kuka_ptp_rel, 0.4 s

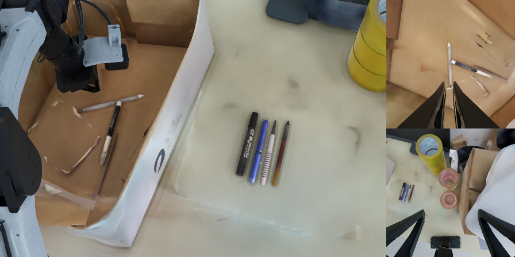R joints -13 76 99 -84 -7 -11, 274 -352 310, 50 1 -87, 0 -100 -1, 98. L joints 2 128 116 -76 9 77, 444 301 91, 4 -16 -99, -96 -27 0, 16. Camera 0 -1 855, 41 12 -90, 5 -99 -11

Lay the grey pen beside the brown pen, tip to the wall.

R: GRIP(98.2)
L: PTP_REL {A1 -0.02, A2 -0.11, A3 0.77, A4 -1.52, A5 -0.20, A6 0.07}
L: GRIP(15.8)
